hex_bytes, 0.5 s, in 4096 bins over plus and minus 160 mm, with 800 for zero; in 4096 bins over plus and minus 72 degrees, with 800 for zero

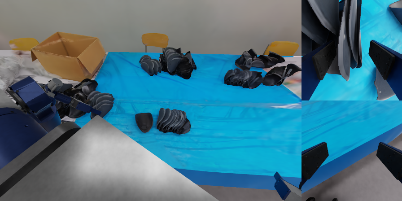R 608 725 146, 41 67 63, 83 2 -56, 86. L -374 780 584, 55 81 20, 72 -35 -60, 55. Base. Head 35 49. Camera 855, -1 75 66, 100 1 0

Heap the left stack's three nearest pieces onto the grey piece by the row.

8008008008008008000007F983C8317ED8027FCFFF800800800800800
